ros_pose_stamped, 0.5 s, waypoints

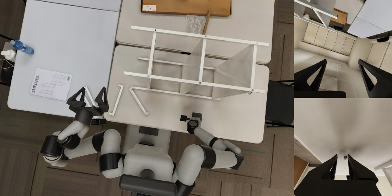R 228 -335 20, 0 -36 -93, 100 0 0, 30. L 278 250 673, 93 -2 -37, -12 94 -33, 89. Camera 227 38 1309, 8 2 -100, 15 -99 0
right_pose: {position: {x: 0.2282, y: -0.3348, z: 0.0196}, orientation: {x: 0.695, y: 0.695, z: -0.132, w: 0.129}}
right_gripper: {position: 0.0297}
left_pose: {position: {x: 0.2781, y: 0.2502, z: 0.6730}, orientation: {x: -0.142, y: 0.816, z: -0.105, w: 0.550}}
left_gripper: {position: 0.0893}

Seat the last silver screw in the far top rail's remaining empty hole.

right_pose: {position: {x: 0.2401, y: -0.3517, z: 0.0223}, orientation: {x: 0.709, y: 0.680, z: -0.135, w: 0.132}}
right_gripper: {position: 0.0301}
left_gripper: {position: 0.0892}
